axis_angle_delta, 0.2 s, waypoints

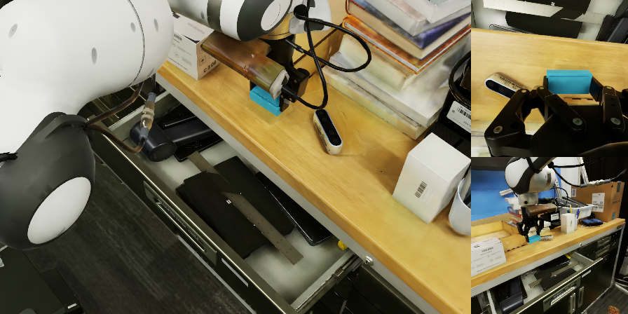R 666 112 397, 0 -2 -100, -12 99 -2, 63. Camera 174 -367 1168, 38 44 -81, 76 -65 0

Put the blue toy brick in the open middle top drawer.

position: -5.4 -0.5 2.9; rotation: 0.26 0.03 -0.97 4.5; gripper: 4.6
